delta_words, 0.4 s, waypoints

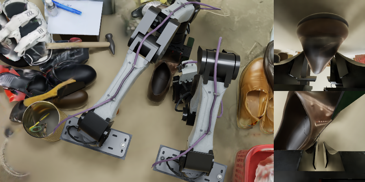R 139 1214 330, -32 64 70, 95 20 26, 16. L 113 1191 424, -12 94 -32, 95 0 -32, 87. Camera 1239, 0 97 25, 100 0 0

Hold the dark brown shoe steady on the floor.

R right 2 down 2 near 5 tipnear 2 cw 1 tipright 1 open 1 L up 2 away 1 tipaway 0
